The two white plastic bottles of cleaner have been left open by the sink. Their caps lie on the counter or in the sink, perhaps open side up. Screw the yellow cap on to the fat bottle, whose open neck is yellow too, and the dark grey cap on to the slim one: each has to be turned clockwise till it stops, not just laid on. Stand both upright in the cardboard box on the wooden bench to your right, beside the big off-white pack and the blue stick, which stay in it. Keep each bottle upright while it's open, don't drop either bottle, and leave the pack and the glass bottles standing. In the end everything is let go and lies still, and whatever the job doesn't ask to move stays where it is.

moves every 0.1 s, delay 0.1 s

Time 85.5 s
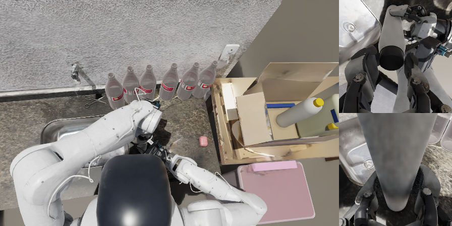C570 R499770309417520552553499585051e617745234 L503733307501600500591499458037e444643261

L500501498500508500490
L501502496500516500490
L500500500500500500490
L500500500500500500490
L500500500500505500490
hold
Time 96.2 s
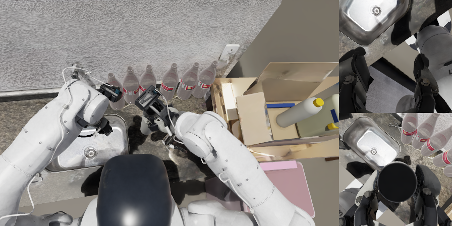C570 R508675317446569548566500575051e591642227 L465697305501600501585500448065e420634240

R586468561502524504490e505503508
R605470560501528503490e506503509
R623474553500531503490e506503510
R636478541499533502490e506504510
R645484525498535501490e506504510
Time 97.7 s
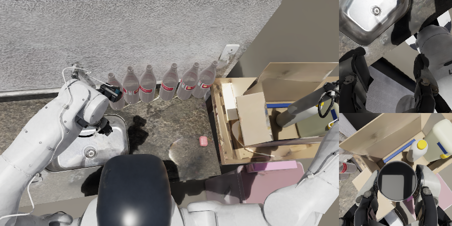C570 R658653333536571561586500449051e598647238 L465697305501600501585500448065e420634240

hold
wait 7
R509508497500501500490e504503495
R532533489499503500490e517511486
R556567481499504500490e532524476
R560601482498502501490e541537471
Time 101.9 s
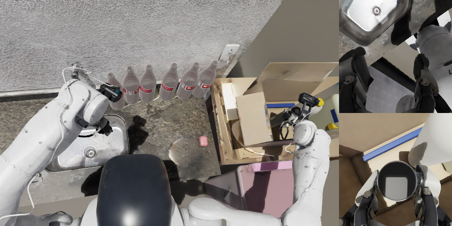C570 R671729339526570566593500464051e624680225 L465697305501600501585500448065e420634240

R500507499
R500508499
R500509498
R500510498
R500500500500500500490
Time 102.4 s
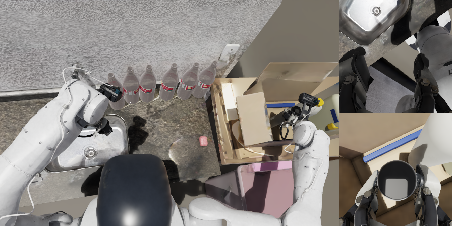C570 R671729340526569567593500464051e624680225 L465697305501600501585500448065e420634240

hold
hold
hold
R500502500500500500526
R500502500500500500526
R500502499500500500521
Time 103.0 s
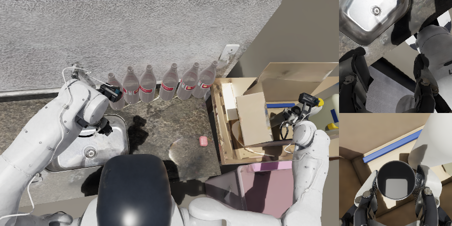C570 R671729340526569568593500464062e624680225 L465697305501600501585500448065e420634240

R500502499499500500505
hold
hold
hold
R496483491
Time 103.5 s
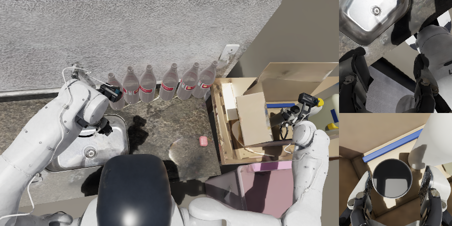C570 R671729340526569567593500464075e624679224 L465697305501600501585500448065e420634240

R492466481
R492454477
R491456477
R490457477
R490456477
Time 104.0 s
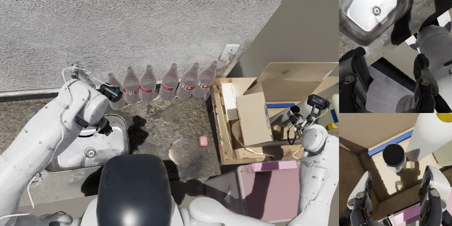C570 R668713330526570567593500463075e620673217 L465697305501600501585500448065e420634240

R494472487
R497489497
R497501500
R498501500
hold
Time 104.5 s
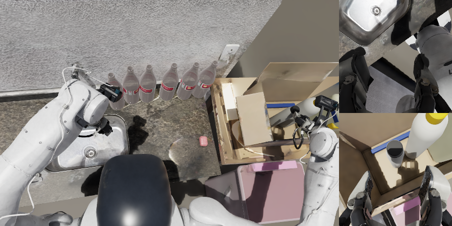C570 R666704325526569567593500463075e617669212 L465697305501600501585500448065e420634240

hold
hold
hold
hold
hold
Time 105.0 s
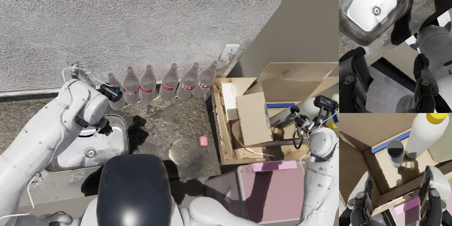C570 R666704325526569567593500464075e617669212 L465697305501600501585500448065e420634240

hold
hold
hold
hold
hold
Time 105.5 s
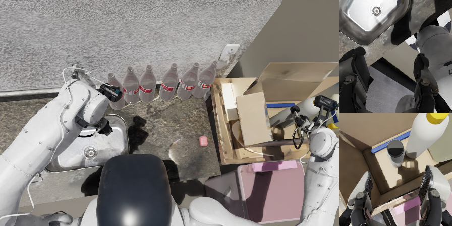C570 R666704325526569567593500464075e617669212 L465697305501600501585500448065e420634240

hold
hold
hold
hold
hold
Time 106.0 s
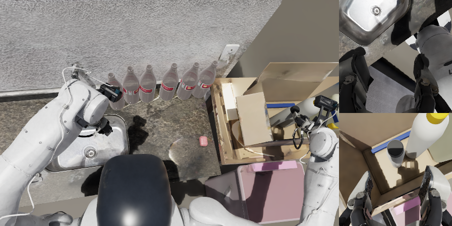C570 R666704325526569567593500464075e617669212 L465697305501600501585500448065e420634240

done
